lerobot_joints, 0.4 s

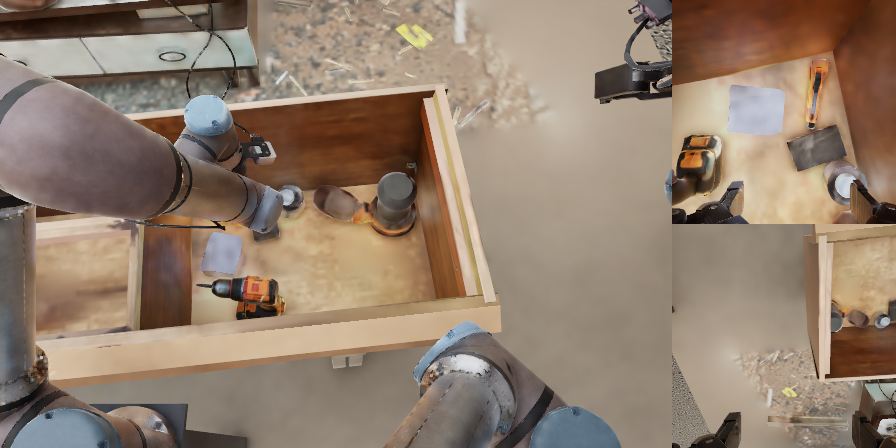R joints 46 -126 110 -96 -70 -41, 378 -367 829, 49 -1 -87, -1 100 -1, 88. L joints 64 -49 117 -157 -89 71, 531 201 267, -1 1 -100, 99 -10 -1, 85. Camera 10 -33 1312, 40 2 -92, 0 -100 -2
{"right_j1.pos": 45.6, "right_j2.pos": -126.5, "right_j3.pos": 110.3, "right_j4.pos": -95.5, "right_j5.pos": -70.1, "right_j6.pos": -40.8, "right_grip.pos": 100, "left_j1.pos": 64.0, "left_j2.pos": -49.3, "left_j3.pos": 116.7, "left_j4.pos": -156.8, "left_j5.pos": -89.3, "left_j6.pos": 70.7, "left_grip.pos": 97}

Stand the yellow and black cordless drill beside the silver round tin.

{"right_j1.pos": 45.6, "right_j2.pos": -126.5, "right_j3.pos": 110.3, "right_j4.pos": -95.5, "right_j5.pos": -70.1, "right_j6.pos": -40.8, "right_grip.pos": 100, "left_j1.pos": 60.3, "left_j2.pos": -49.8, "left_j3.pos": 122.3, "left_j4.pos": -161.9, "left_j5.pos": -89.3, "left_j6.pos": 67.0, "left_grip.pos": 97}
